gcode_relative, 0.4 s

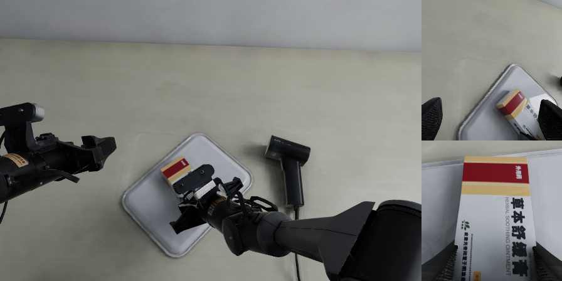R 260 36 34, 51 45 -73, 67 -75 0, 54. L 265 216 213, 70 -29 -66, -3 -93 37, 88. Camera 13 -21 704, 50 4 -87, 9 -100 0

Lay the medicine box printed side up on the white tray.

T1 G91 G1 X0.5 Y0.0 Z-2.4 A-0.5 B-0.3 C0.0 S88.2
T2 G91 G1 X0.6 Y0.0 Z0.1 A0.0 B0.0 C0.0 S88.2
